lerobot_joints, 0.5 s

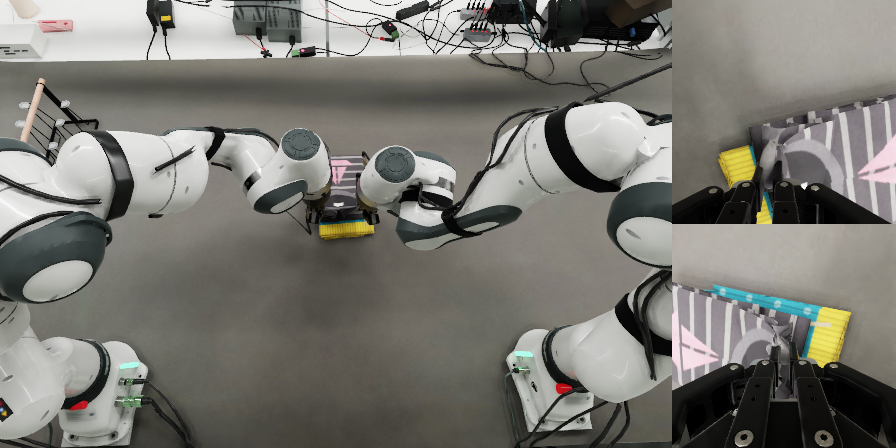R joints 26 19 19 -131 -37 158 155, 392 -95 88, 24 10 -97, -94 -22 -26, 11. L joints -49 28 -5 -114 8 148 -139, 388 15 83, 10 -8 -99, 98 -17 11, 11. Camera -66 -7 1043, 39 -2 -92, -3 -100 1
{"right_j1.pos": 26.3, "right_j2.pos": 19.2, "right_j3.pos": 19.5, "right_j4.pos": -131.0, "right_j5.pos": -37.2, "right_j6.pos": 158.5, "right_j7.pos": 155.4, "right_grip.pos": 13, "left_j1.pos": -48.6, "left_j2.pos": 27.8, "left_j3.pos": -4.5, "left_j4.pos": -114.1, "left_j5.pos": 7.9, "left_j6.pos": 148.5, "left_j7.pos": -139.1, "left_grip.pos": 13}

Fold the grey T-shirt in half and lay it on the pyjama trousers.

{"right_j1.pos": 36.6, "right_j2.pos": 18.6, "right_j3.pos": 9.5, "right_j4.pos": -133.6, "right_j5.pos": -39.5, "right_j6.pos": 163.0, "right_j7.pos": 159.8, "right_grip.pos": 0, "left_j1.pos": -51.0, "left_j2.pos": 26.9, "left_j3.pos": -3.0, "left_j4.pos": -117.7, "left_j5.pos": 10.1, "left_j6.pos": 152.0, "left_j7.pos": -142.3, "left_grip.pos": 0}
